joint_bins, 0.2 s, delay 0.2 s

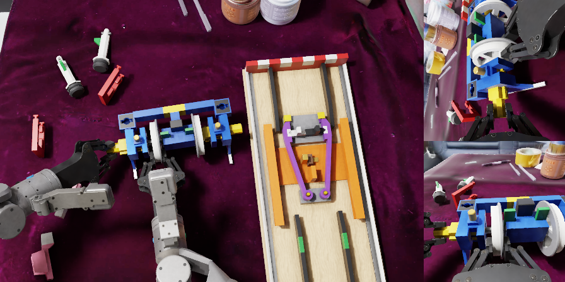R joints 21 1 -78 -74 36 -3 -59, 437 135 65, 94 22 -27, 22 -97 0, 15. L joints -73 70 123 -96 -14 -15 11, 444 231 64, 63 -58 -51, -70 -15 -70, 18. Camera 126 13 1113, 32 2 -95, 6 -100 0

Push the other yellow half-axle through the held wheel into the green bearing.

128 128 128 128 128 128 128 105 128 126 128 127 127 130 129 0
